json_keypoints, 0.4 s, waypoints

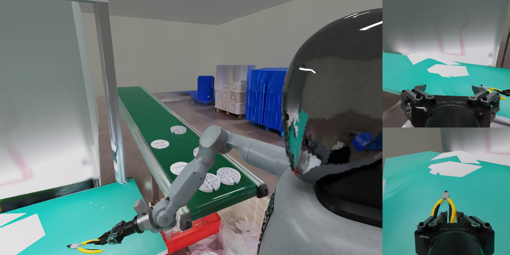R 702 -33 188, 79 45 -40, 46 -88 -9, 20. L 536 315 379, 93 -27 -26, -27 -96 1, 101. Camera 107 344 860, 41 -86 -31, -90 -43 0
{"right": {"points": [606.8, -87.5, 236.4, 692.7, -15.1, 189.7, 711.2, -50.7, 185.9]}, "left": {"points": [424.8, 347.0, 409.5, 519.7, 256.9, 378.8, 552.9, 373.2, 378.2]}}

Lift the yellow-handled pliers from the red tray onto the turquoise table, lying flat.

{"right": {"points": [606.5, -87.6, 234.6, 688.0, -8.7, 186.8, 713.3, -56.7, 181.8]}}
